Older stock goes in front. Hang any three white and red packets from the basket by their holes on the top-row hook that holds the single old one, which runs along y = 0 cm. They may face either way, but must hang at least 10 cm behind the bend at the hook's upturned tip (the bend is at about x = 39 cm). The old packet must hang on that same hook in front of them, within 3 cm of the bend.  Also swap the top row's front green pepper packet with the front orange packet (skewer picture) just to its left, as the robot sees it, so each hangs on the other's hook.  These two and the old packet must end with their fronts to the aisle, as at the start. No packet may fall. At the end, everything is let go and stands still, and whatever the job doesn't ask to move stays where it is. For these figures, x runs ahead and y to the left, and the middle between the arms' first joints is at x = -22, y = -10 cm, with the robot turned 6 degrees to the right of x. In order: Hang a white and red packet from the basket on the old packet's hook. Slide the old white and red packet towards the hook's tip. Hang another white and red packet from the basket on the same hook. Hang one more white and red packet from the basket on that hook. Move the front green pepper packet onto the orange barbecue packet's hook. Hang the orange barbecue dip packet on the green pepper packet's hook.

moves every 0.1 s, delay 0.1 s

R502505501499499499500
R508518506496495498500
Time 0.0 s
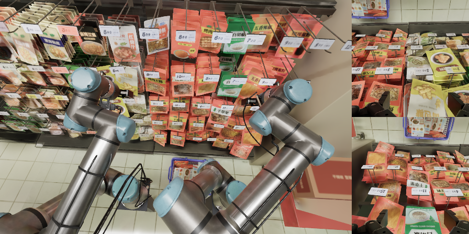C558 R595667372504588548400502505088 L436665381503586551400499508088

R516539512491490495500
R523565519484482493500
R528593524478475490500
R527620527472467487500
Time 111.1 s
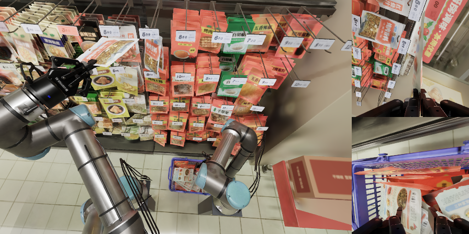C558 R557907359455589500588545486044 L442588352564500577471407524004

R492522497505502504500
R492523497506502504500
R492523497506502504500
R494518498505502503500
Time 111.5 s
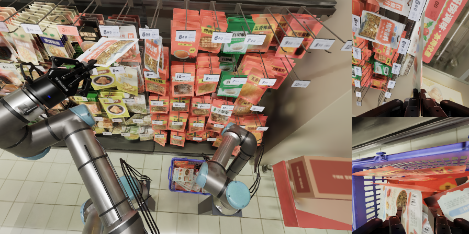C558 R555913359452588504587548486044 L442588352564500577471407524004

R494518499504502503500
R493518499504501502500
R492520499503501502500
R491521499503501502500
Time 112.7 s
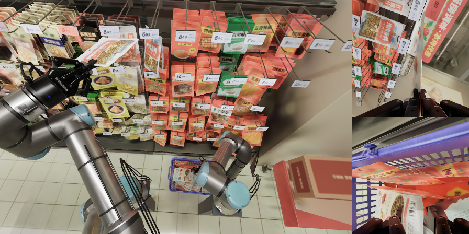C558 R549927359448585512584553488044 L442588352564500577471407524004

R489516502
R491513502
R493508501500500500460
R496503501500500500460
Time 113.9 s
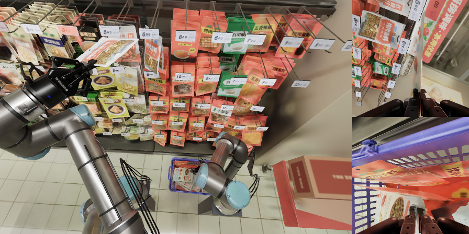C558 R546928359449585512584553488007 L442588352564500577471407524004

R492480498
R491479498
R490478498
R490479498
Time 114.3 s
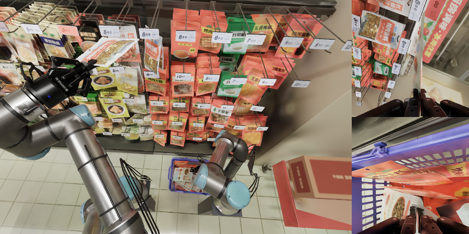C558 R544924359449585512584552488005 L442588352564500577471407524004

R489479498
R488479498
R487478499
R486478499
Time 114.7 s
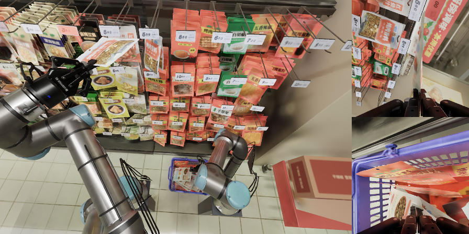C558 R542919359449585512584552488004 L442588352564500577471407524004

R486478499
R488482499
R488482500
R488481500
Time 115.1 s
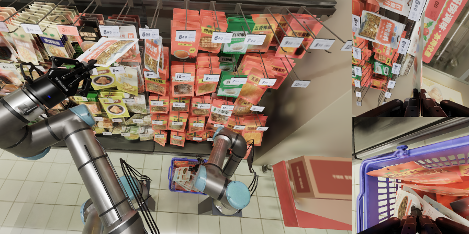C558 R539915359449585512584552488003 L442588352564500577471407524004

R487480500
R486479501
R486478501
R488479502
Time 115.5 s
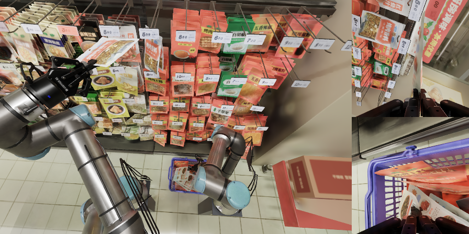C558 R536910359449585512584553487002 L442588352564500577471407524004

R488479502
R489478503
R488478503
R488477503
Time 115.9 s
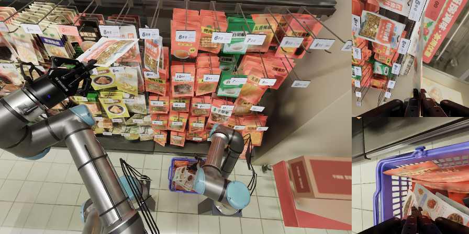C558 R534905359449585512584553487002 L442588352564500577471407524004

R488477502
R488477502
R490480502
R492479502
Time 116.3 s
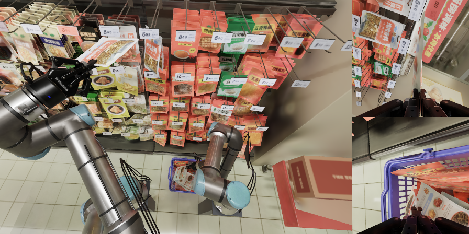C558 R530900359449585512584553487001 L442588352564500577471407524004

R493478502
R494477501
R494475501
R494475501
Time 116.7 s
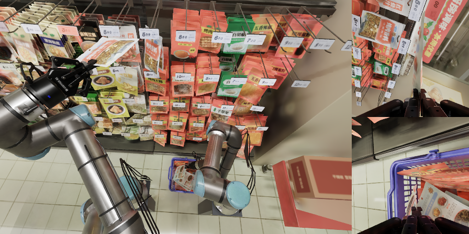C558 R529895359449585512584553487001 L442588352564500577471407524004

R494474501
R494475501
R495475501
R495475500
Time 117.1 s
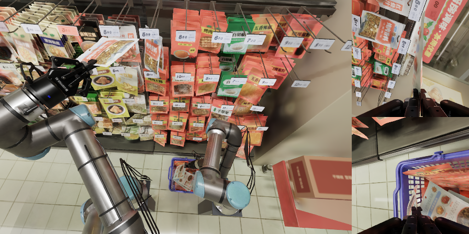C558 R528889359449585512584553487001 L442588352564500577471407524004

R496474500
R496474500
R496474500
R496474500
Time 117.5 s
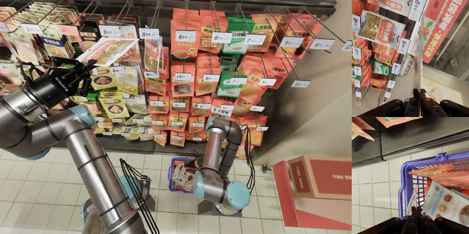C558 R527883359449585512584553487001 L442588352564500577471407524004

R496474500
R497480501
R498486501
R499491501
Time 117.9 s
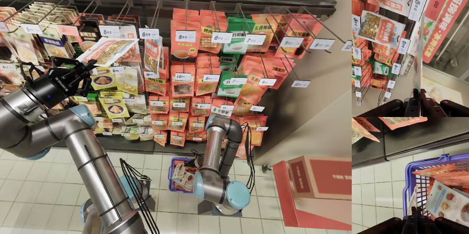C558 R526878359449585512584553487001 L442588352564500577471407524004

R499495501
R499497501
R499498501
hold
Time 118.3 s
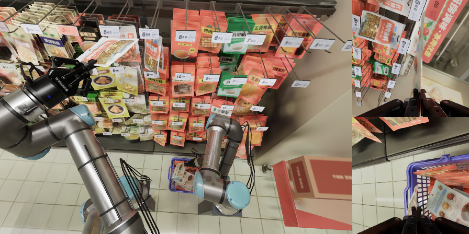C558 R526877359449585512584553487001 L442588352564500577471407524004

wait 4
R499499503501499500499
R494492511507494500499
R486481523515487500499
R475467538525478499499
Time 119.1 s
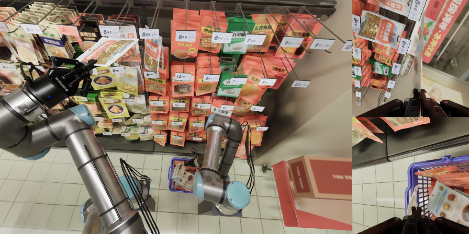C558 R525875360448585513584553491001 L442588352564500577471407524004

R461450550535470499499
R445431558545461499499
R427412560554453499499
R438427546544462499499
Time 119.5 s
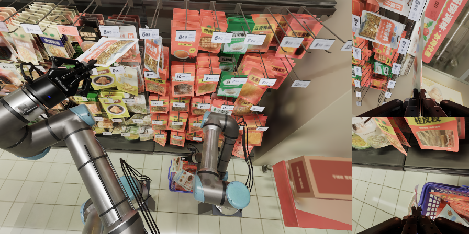C558 R515863373444579524582549530001 L442588352564500577471407524004

R424412539550458500499
R410397529556453500499
R425415519546462500499
R410397508554457501499
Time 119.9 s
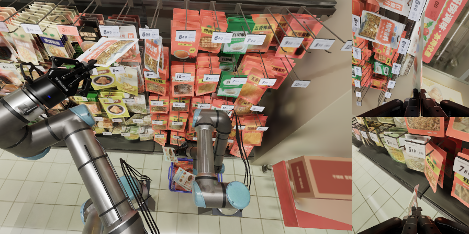C558 R496841383433567533563526574001 L442588352564500577471407524004

R432423501540468501499
R416403488550462502499
R403385471559456504499
R419405472549464503499
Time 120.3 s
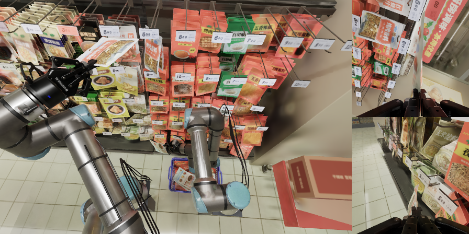C558 R477819383422552534536492593001 L442588352564500577471407524004

R410390453557459505499
R435419461542470504499
R428406442550466507499
R426396424556463509499
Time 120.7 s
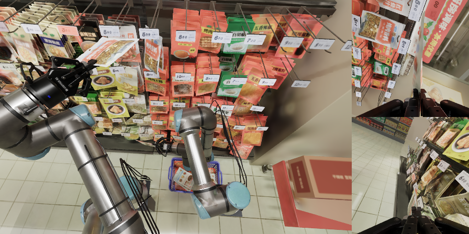C558 R457795374411536527508453588001 L442588352564500577471407524004

R441416435546470508499
R441410420551468510499
R447411411552469512499
R460431428541476510499
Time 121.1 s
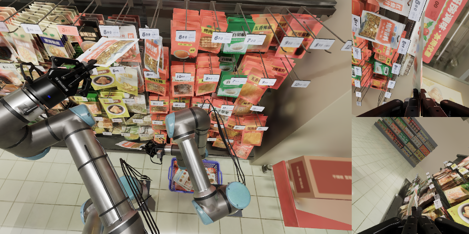C558 R441773356403520513491421560000 L442588352564500577471407524004

R465432423541476512499
R472439425537478512499
R477446430534480512499
R483457443527484510499
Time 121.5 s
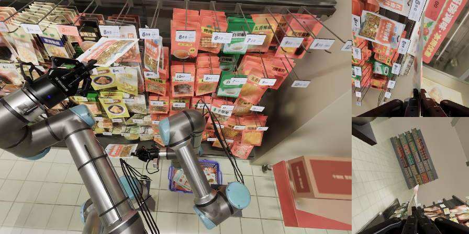C558 R433757337400509498491404528000 L442588352564500577471407524004

R489472461518490507499
R494483477511494504499
R497491488506497502500
R499496495503499501500
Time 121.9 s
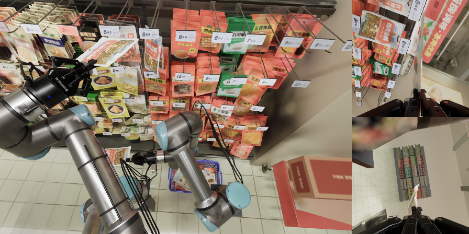C558 R430750328401504490495401513000 L442588352564500577471407524004

R500498498
hold
hold
hold
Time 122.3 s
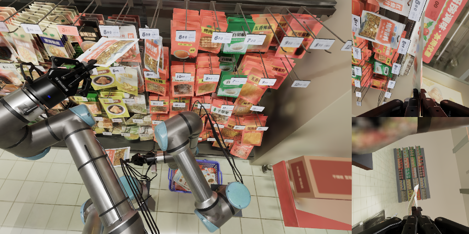C558 R430749328401504490495401512000 L442588352564500577471407524004

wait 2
R499499503501501500500
R496497509504503501500
R492493519509506503500
R486487531515510505500
R482479544522514507500
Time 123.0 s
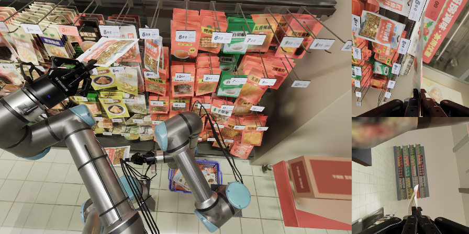C558 R429748331400503493497400507000 L442588352564500577471407524004

R479468556528518509500
R478457566533523512500
R478444574536527514500
R482430579539531517500
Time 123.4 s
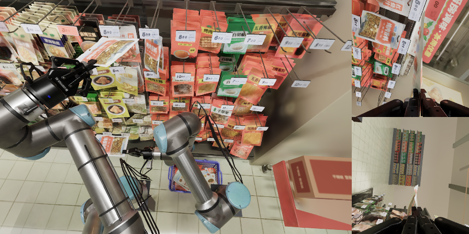C558 R424741345401495509504402483000 L442588352564500577471407524004

R487417580540535519500
R495404579541538521499
R505394575540541522499
R516387569537543524499
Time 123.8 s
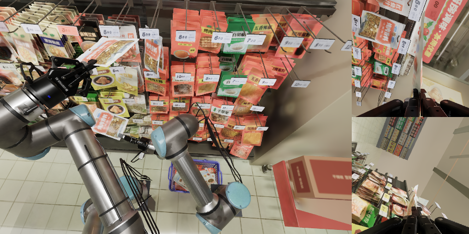C558 R421721364410472532508414449001 L442588352564500577471407524004

R527383561534544526499
R537384552530544527499
R546388543526544528499
R554396534521543529499
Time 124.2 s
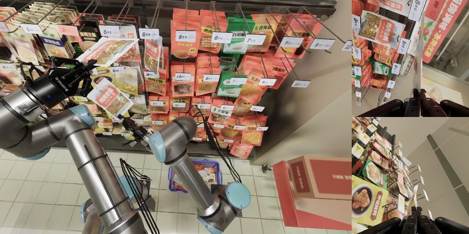C558 R427693379434443549501434425001 L442588352564500577471407524004

R559406526516541529499
R561419519511538528499
R561432514507534527499
R557444510504530526499
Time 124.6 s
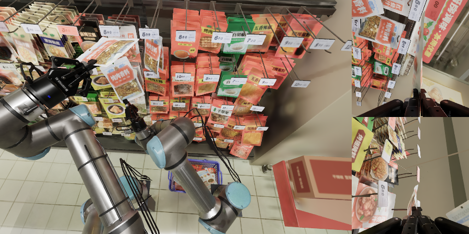C558 R441670385469424557488444418000 L442588352564500577471407524004

R552456507501526523500
R544467505499521520500
R536476503499517516499
R525484502499512512499
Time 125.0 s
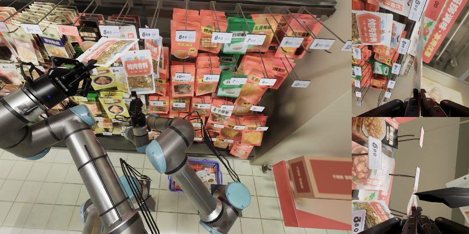C558 R452661387493420560482442420001 L442588352564500577471407524004

R516491501499507508499
R509495500499504504499
R504497500
R502498500
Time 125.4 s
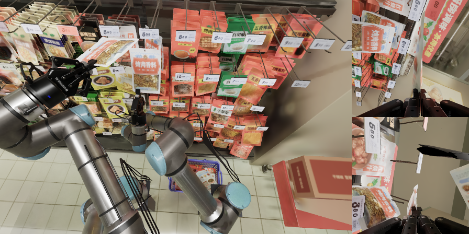C558 R457658387504420560481440422001 L442588352564500577471407524004

hold
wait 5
R500497505500501501499
R501495510500503502499
R501492515500504503499
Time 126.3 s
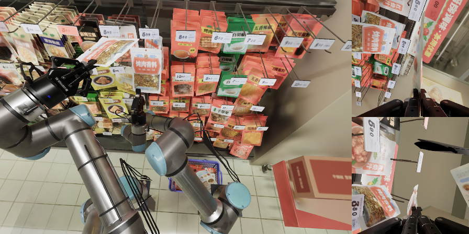C558 R457657388505421561481440423000 L442588352564500577471407524004

R502492519499505504500
R502493521499505503500
R502493520499505503500
R502494520499504503500
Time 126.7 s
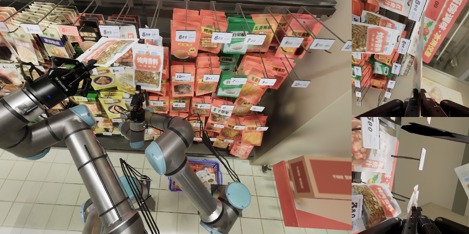C558 R458654392510421560479439424000 L442588352564500577471407524004

R502495518499504502500
R501497515499503502500
R501498514
R501499513
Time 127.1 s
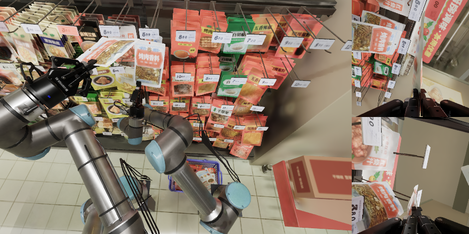C558 R458653395513421560479438424000 L442588352564500577471407524004

R501499512
R501500512
R500500510
R500501509
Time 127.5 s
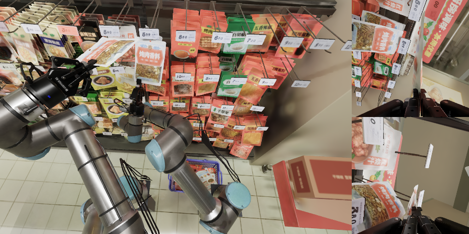C558 R458652398514422561478438425000 L442588352564500577471407524004

R500502509
R500502508
R500502507
R500503507
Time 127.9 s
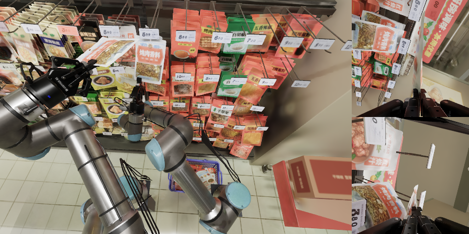C558 R458652400514422561478438425000 L442588352564500577471407524004

R500503507
R500503507
R500503507499500500500
R500503506
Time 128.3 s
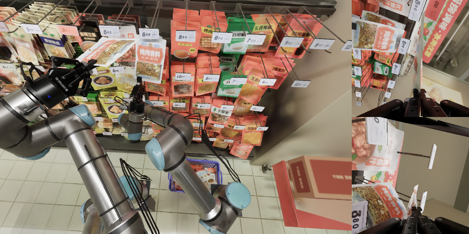C558 R459652401514422561478438425000 L442588352564500577471407524004

R500503505
R500503505
R500503505498500500499
R500503505
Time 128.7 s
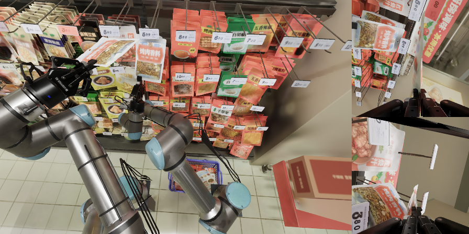C558 R458652403514422561478437425001 L442588352564500577471407524004

R500503505
R501502504
R501502503498500500499
R500502504
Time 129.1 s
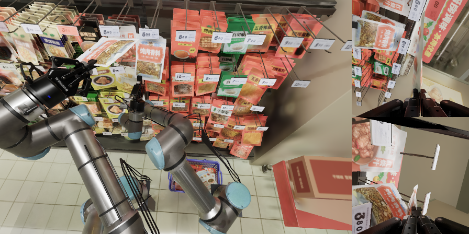C558 R459652404514423562479436426000 L442588352564500577471407524004

R500502504
R500502504498500500500
R500501503
R501501502
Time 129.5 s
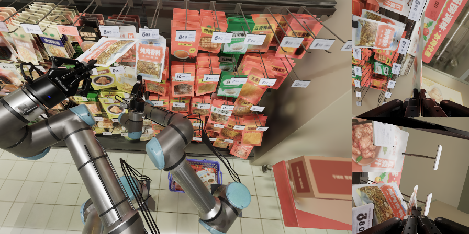C558 R458652405514424563479435427000 L442588352564500577471407524004

hold
hold
hold
hold
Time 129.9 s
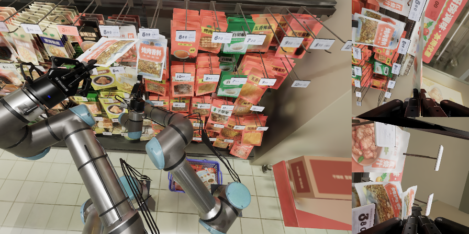C558 R458653405514424564479435427000 L442588352564500577471407524004

hold
hold
hold
R503497501493497500500
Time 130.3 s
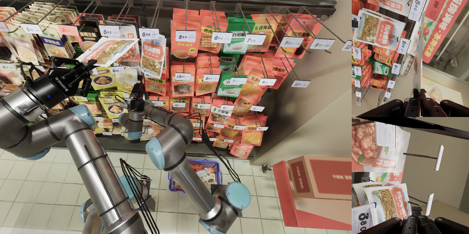C558 R459653405514424564479435427000 L442588352564500577471407524004

R506494503486493500500
R508492504479490500500
R510490505474487500500
R511490505472486500500
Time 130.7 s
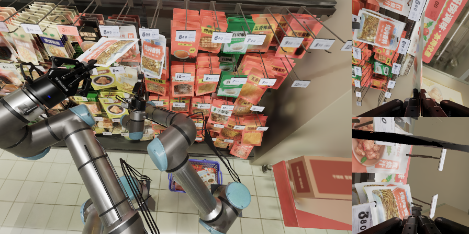C558 R460651406510433573483426435000 L442588352564500577471407524004

R512490504471486500500
R513491504471486501500
R513491504470486501500
R514491504470486501500
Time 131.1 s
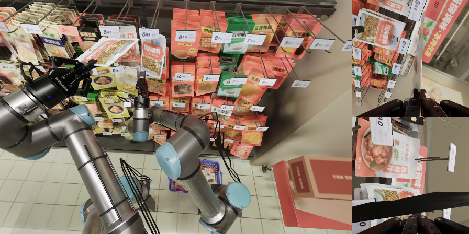C558 R463648407500452588490412453000 L442588352564500577471407524004

R514492504470486500500
R513492504470486500500
R513492504470486500500
R513493504470485500500
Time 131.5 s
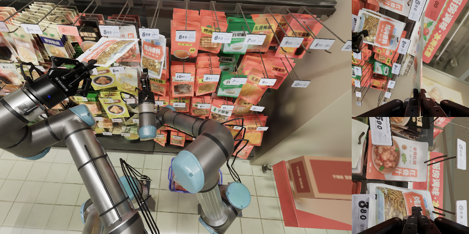C558 R466645408489475596494403475000 L442588352564500577471407524004

R513493503470485501500
R514493503470485501500
R514493502470486501500
R512492506474488500500
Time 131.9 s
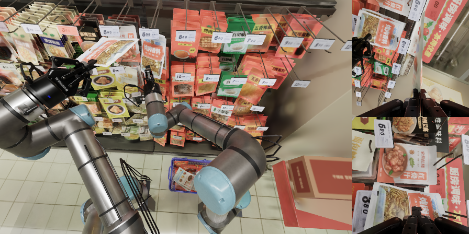C558 R469642410477499597496400499000 L442588352564500577471407524004

R510492509477489500500
R509491513481491500500
R506492512486493501500
R505492515491495501500
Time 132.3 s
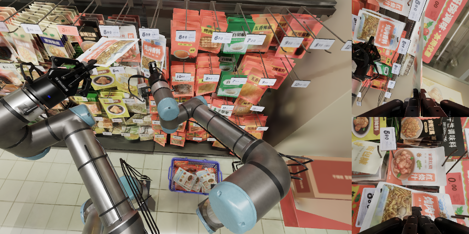C558 R472640412469517593496402517000 L442588352564500577471407524004

R503492517495497501500
R502492520497499500500
R501492522
R500493523
